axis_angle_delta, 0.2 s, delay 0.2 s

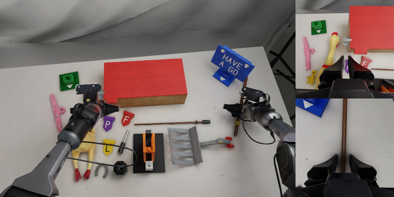R 415 -384 14, 34 -16 -93, -40 -91 1, 30. L 448 183 119, 54 -1 -84, -3 -100 0, 12. Camera 94 30 899, 43 -4 -90, -9 -100 0

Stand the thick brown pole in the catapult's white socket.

right position: 0.2 -0.1 0.2; rotation: 0.00 -0.86 -0.51 0.9; gripper: 0.0
left gripper: 1.2
